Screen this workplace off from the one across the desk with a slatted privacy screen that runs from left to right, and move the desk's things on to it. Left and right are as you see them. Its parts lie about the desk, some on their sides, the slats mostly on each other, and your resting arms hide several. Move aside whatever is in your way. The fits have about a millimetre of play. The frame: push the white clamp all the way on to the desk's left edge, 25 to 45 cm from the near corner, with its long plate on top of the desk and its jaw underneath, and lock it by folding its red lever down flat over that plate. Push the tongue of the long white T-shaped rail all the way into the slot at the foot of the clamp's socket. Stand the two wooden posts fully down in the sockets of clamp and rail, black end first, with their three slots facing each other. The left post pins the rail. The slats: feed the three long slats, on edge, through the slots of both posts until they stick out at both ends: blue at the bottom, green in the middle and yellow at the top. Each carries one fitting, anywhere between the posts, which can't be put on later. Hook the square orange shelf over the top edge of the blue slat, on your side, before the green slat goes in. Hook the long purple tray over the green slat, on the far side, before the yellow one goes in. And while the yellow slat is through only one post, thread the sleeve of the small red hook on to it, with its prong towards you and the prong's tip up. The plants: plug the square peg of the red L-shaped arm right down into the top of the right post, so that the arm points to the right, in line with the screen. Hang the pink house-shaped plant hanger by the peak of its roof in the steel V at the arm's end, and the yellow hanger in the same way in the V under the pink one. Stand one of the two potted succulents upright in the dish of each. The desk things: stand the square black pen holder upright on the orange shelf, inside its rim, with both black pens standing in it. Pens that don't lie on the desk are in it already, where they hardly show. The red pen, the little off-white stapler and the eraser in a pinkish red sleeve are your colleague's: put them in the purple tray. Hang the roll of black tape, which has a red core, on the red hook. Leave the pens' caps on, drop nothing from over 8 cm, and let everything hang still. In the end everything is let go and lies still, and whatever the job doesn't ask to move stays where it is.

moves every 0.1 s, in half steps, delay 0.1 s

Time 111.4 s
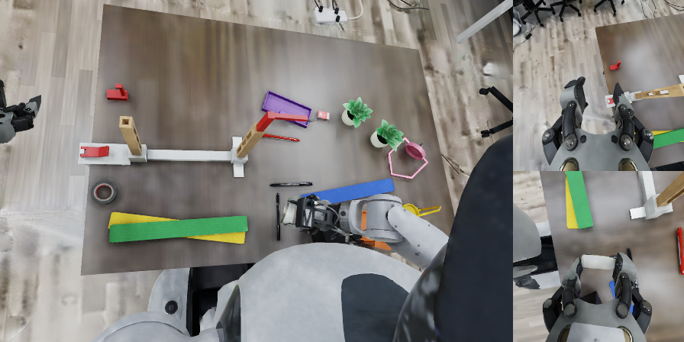C569 R576693273434574512513496599059e678633217 L427653319510557582599500488047e428601188

R530492558502522496490
R537490570504526496490
R539494569502528496490
R539496567502528496490
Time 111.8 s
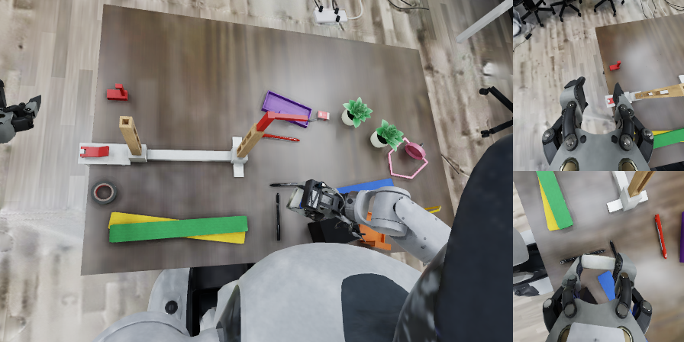C569 R583691287440576525533494594059e678633217 L427653319510557582599500488047e428601188

R534496562502526498490
R534496560500526498490
R539498563500530498490
R532496556500526500490e484524497
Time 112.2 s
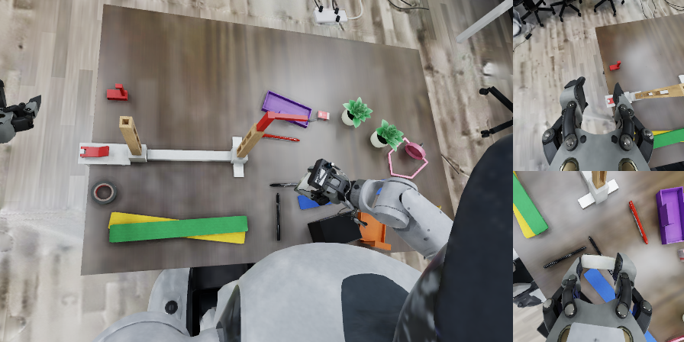C569 R590690299447576537550494586059e677635218 L427653319510557582599500488047e428601188

R532498554498526500490e482528497
R536500562498532500490
R529500548500526500490
R529502548498526502490
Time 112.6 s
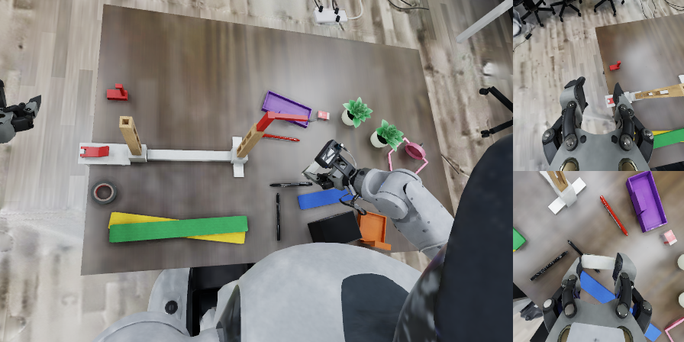C569 R596690309455577545566495575059e674640218 L427653319510557582599500488047e428601188

R538506555496532502490
R529504542498524502490
R527506540498524502490
R536512550496534502490
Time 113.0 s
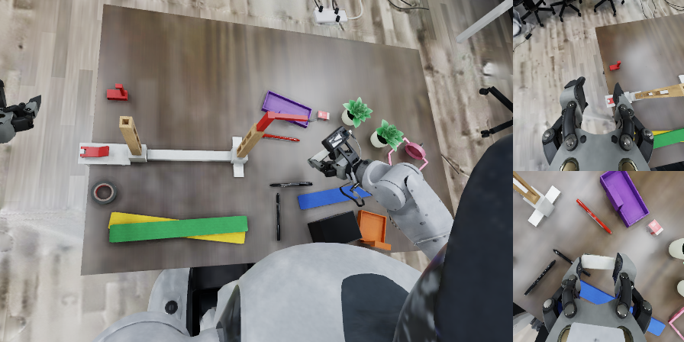C569 R603692319464577552580497560059e670645220 L427653319510557582599500488047e428601188

R538516557496540502490
R532518554496538504490
R526520550494538506490
R521524549494538506490
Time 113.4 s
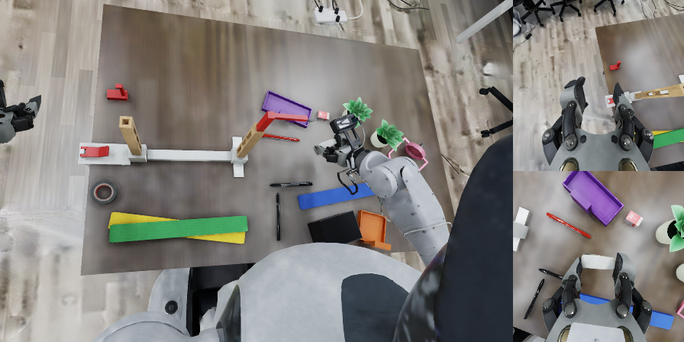C569 R610695328476578558592500538059e664650223 L427653319510557582599500488047e428601188

R513526547496538506490
R507528546496538506490
R495528546496538506490
R488528551496538504490
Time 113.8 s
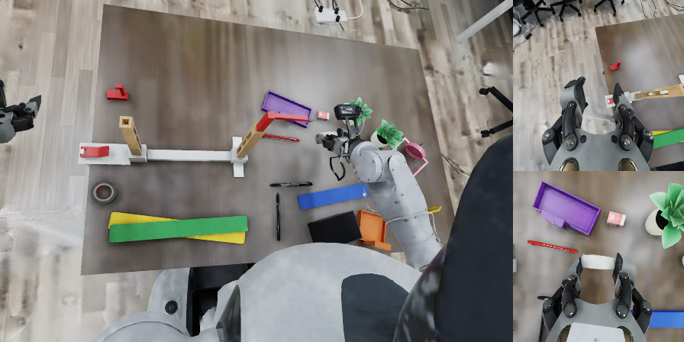C569 R614700338491579561599504510059e654657230 L427653319510557582599500488047e428601188

R468524556500536502490
R456520559502534502490
R461510539502520502490
R460498537506514498490e436516529
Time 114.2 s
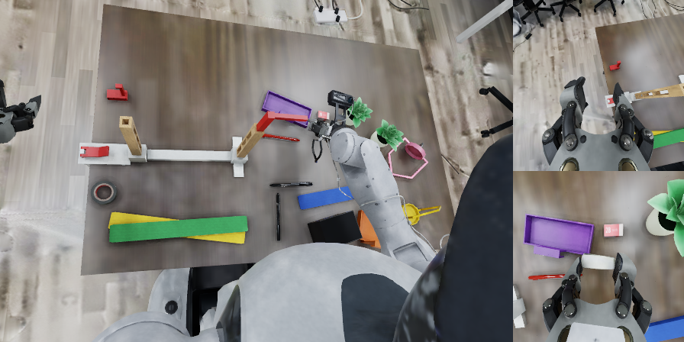C569 R608704349506578563599503486059e640662239 L427653319510557582599500488047e428601188

R463492539508514495490e430514527
R452494535506514500490
R462494529506512498490
R471496522504508498490
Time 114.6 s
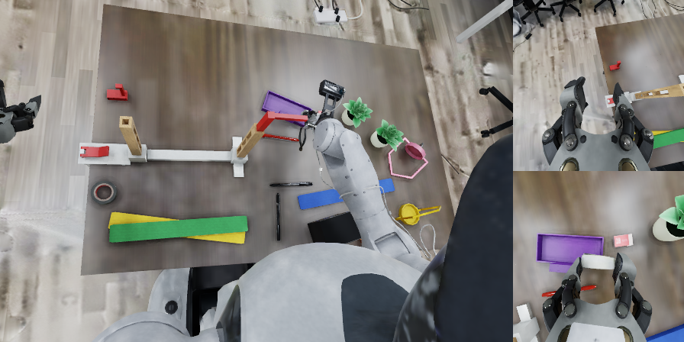C569 R602702355514574565597502478059e630663243 L427653319510557582599500488047e428601188

R477502518504504498490e448506506
R483504517504504496490e446508498
R478510508
R482510507502502500490
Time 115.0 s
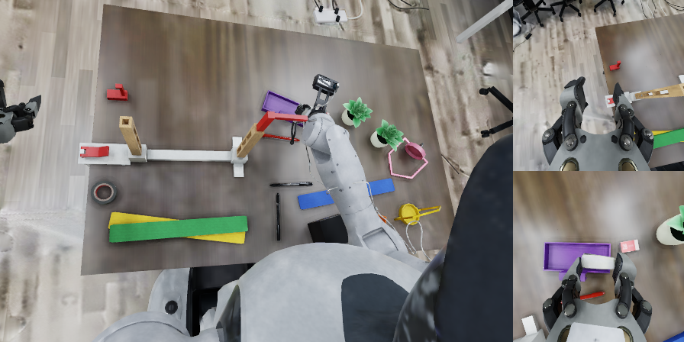C569 R599703358517572567597500475059e621664245 L427653319510557582599500488047e428601188

R489504511504504498490
R488506507502504498490e462504495
R487504509504502498490e457504493
R488508503
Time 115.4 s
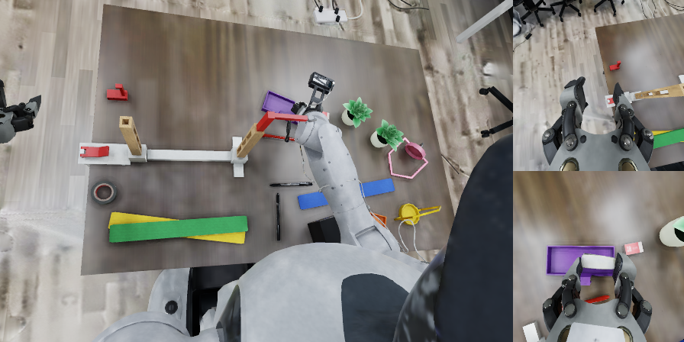C569 R597703361520570569596499473059e617664246 L427653319510557582599500488047e428601188

R494508498
R498504498
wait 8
R502508502
R504516502502498500490
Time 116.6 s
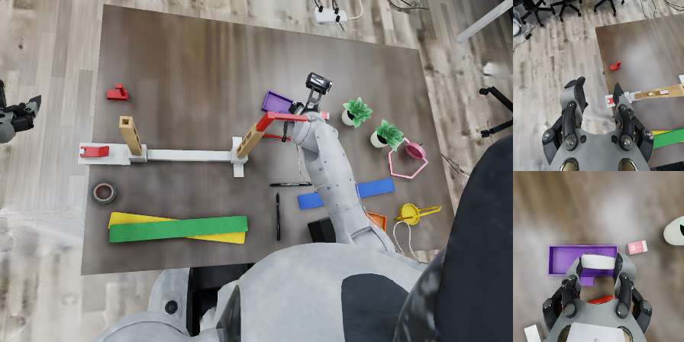C569 R597704361520570569596499473059e615664245 L427653319510557582599500488047e428601188

R504520500
R504518498
R502512498e481502491
R500510498e477502490
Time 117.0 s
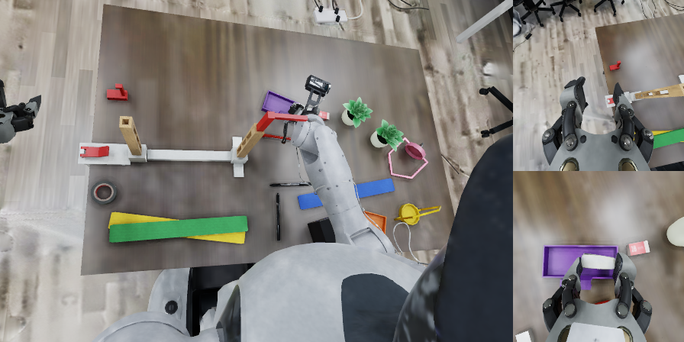C569 R597707361520569570596499474059e614665244 L427653319510557582599500488047e428601188

R498516498
R500514498
R498508498
hold
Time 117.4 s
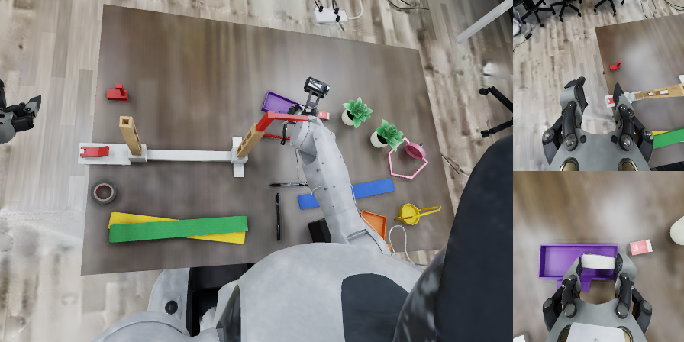C569 R597709360520569569596499473059e612665243 L427653319510557582599500488047e428601188

hold
hold
R500500500500500500522
R500500500500500500522
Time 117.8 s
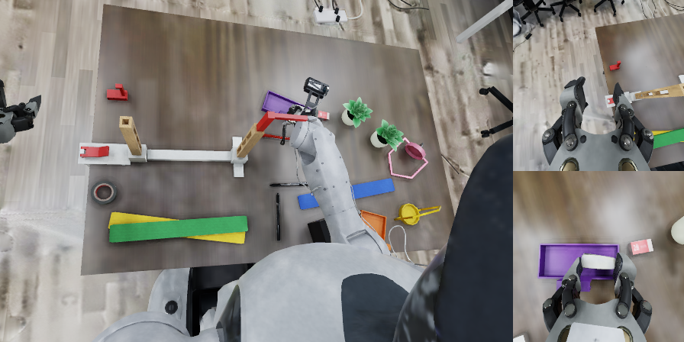C569 R597709360520569569596499473068e612665243 L427653319510557582599500488047e428601188

R500500500500500500519
hold
hold
hold
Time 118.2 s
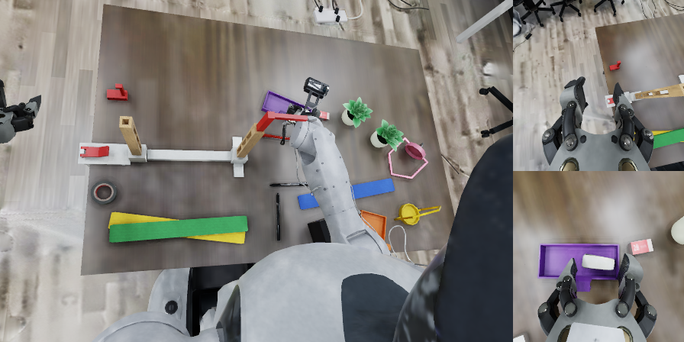C569 R597709360520569569596499473079e612665241 L427653319510557582599500488047e428601188

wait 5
R495484484
R492468468
R487454455
R486448447
R484442441e491512451
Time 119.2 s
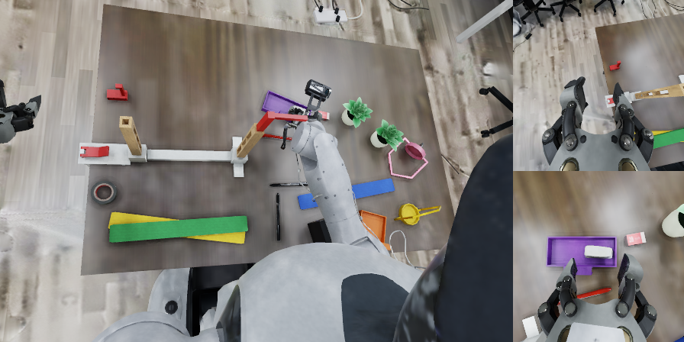C569 R595701352520570569596499473079e613667237 L427653319510557582599500488047e428601188

R484438439500496500500e484510449
R502462466488484503500
R528482498480472501500
R560488522478474498500
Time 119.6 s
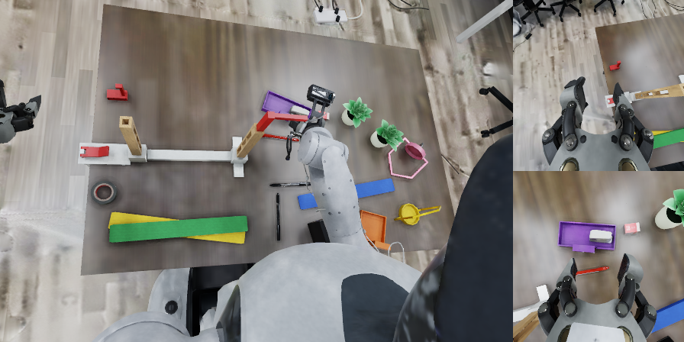C569 R595694345509577563599498488079e616667236 L427653319510557582599500488047e428601188

R564488532476476498500
R569490535472482498484
R575492539468490496484
R573502541466500498490
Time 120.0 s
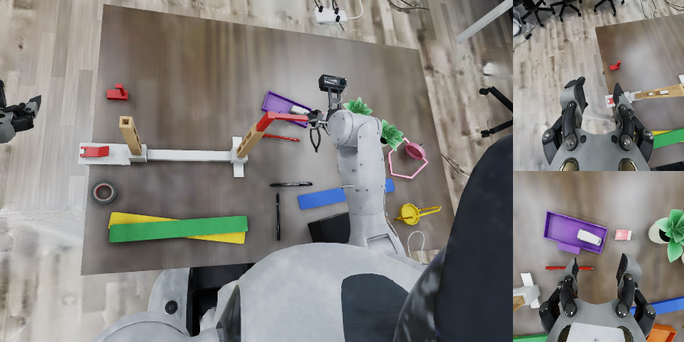C569 R607694351502590544600496502065e626661249 L427653319510557582599500488047e428601188

R565508540470506502500
R554506528480506499500e581438567
R549516519488506495500
R533526512492506499500
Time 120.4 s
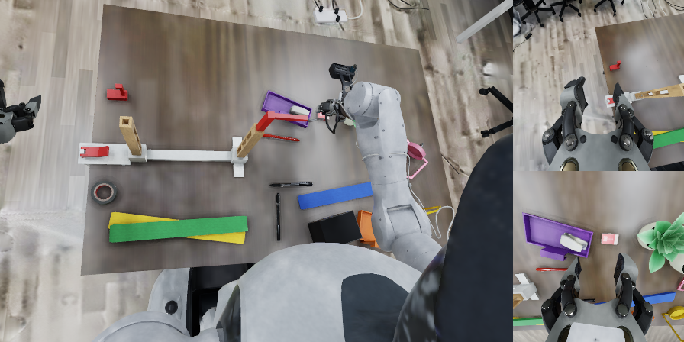C569 R616698356503595532600498498064e634653261 L427653319510557582599500488047e428601188

R517530507492506503500
R511522507494504502500
R507516508e513486511
R506514506498502502500e519486511
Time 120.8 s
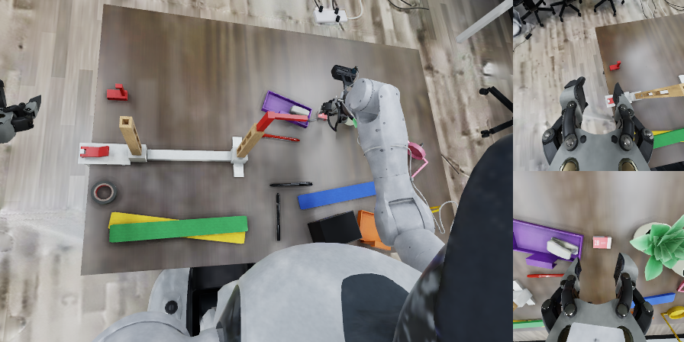C569 R617703357501596528600500496064e635651263 L427653319510557582599500488047e428601188

R516512505496504498500
R512510503
R506510504498502500500
R504512504498502502500
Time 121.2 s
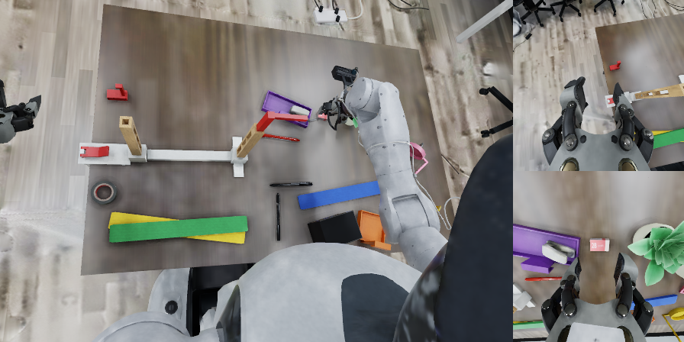C569 R619705357502597526600499493064e637649264 L427653319510557582599500488047e428601188

R502508504e513488507
Re515488507
R508498501
R506498502
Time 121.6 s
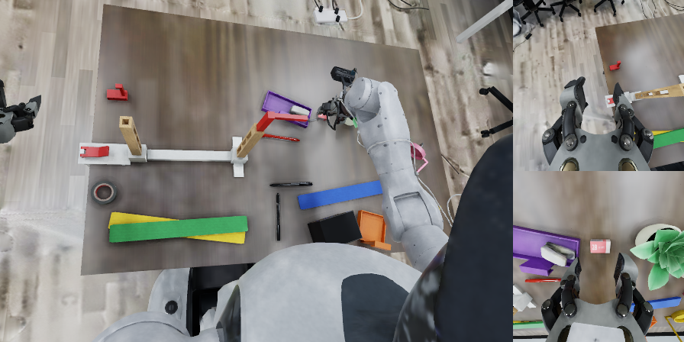C569 R619706358502597526600500493064e637648265 L427653319510557582599500488047e428601188

hold
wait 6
R500520506
R501540512500504500500
R497546508
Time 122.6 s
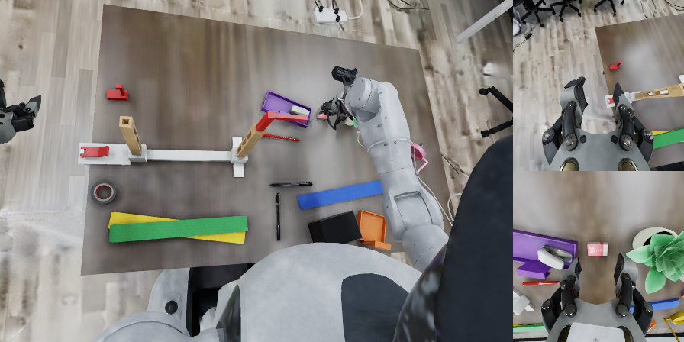C569 R621711359503597526600500491064e636648266 L427653319510557582599500488047e428601188

R495538508
R494524504
R494512500
R494504500500500500460
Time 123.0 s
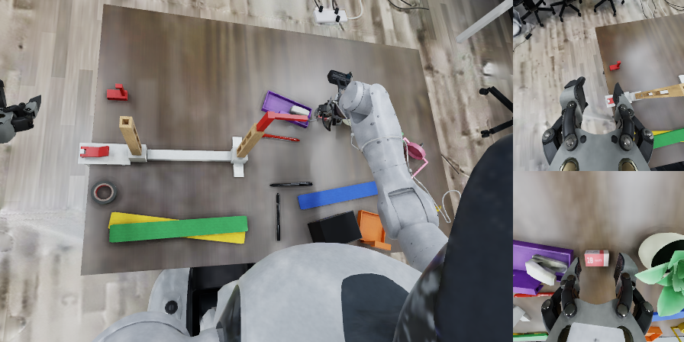C569 R621715360503597526600500491058e634648267 L427653319510557582599500488047e428601188

R496502500500500500460e506494504
R496500500500500500460e506494504
R504500500500500498460
R502500500500500500460
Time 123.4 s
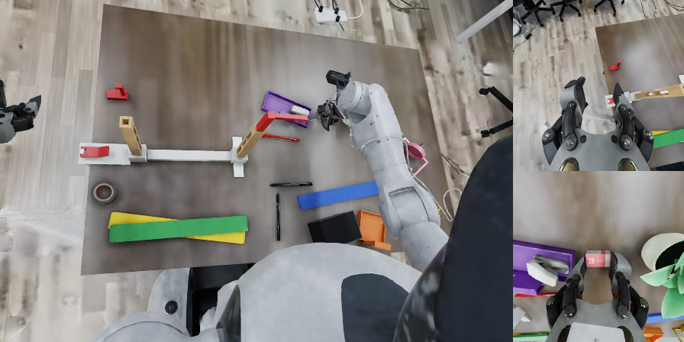C569 R620715360502597526600500491043e635647267 L427653319510557582599500488047e428601188

R500500500500500500460
R500486500
R500472500
R500450502
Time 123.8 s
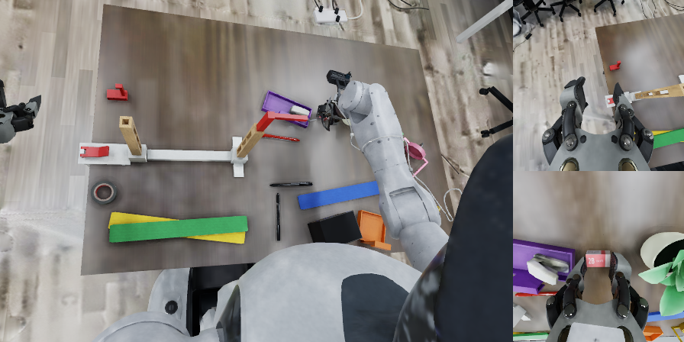C569 R620712360502597525600500491043e636647267 L427653319510557582599500488047e428601188

R500438502
R500458504
R502486504
hold
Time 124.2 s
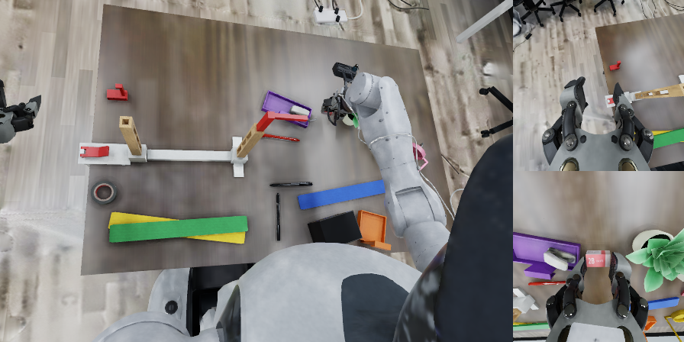C569 R620705361502597526600500491043e637646268 L427653319510557582599500488047e428601188

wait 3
R466476502498492500490
R430452505498486500490
R411454512502482502490
R413474512502484502490
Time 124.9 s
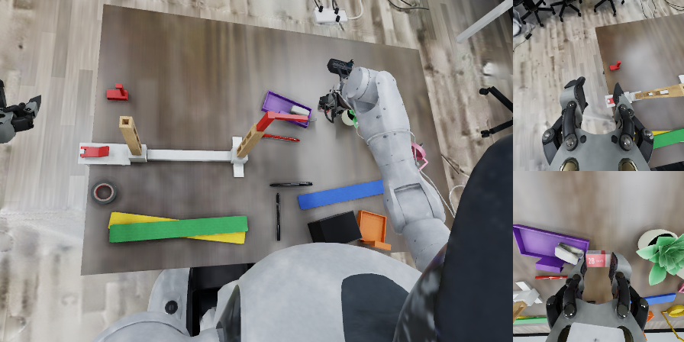C569 R610699361501597525600500498043e634644271 L427653319510557582599500488047e428601188

R420490508500486500490
R420494508500484500490e474480524
R418498508500484500490e474478524
R426498509502486498490
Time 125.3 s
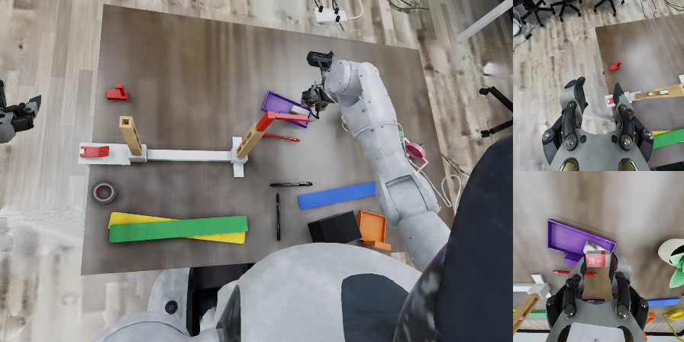C569 R594699363498597525600499510043e627641275 L427653319510557582599500488047e428601188

R422502507500486500490
R426506505500486502490
R438506504500488502490
R450504503500490500490
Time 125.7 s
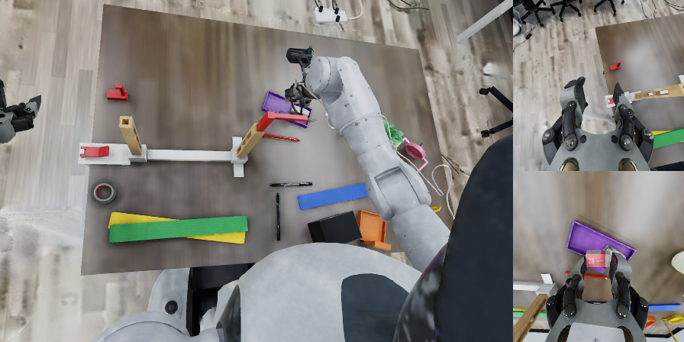C569 R582700364496597524598500518043e621639278 L427653319510557582599500488047e428601188

R466502504500494500490
R476508504
R482516501500496502490e496490506
R482516499e496490506
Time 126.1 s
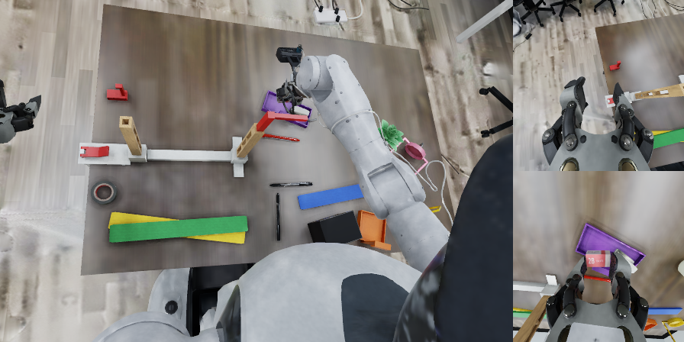C569 R576702364494597524598501521043e617637279 L427653319510557582599500488047e428601188

R494512504
R492510503
R484510499500498500490
R484510501
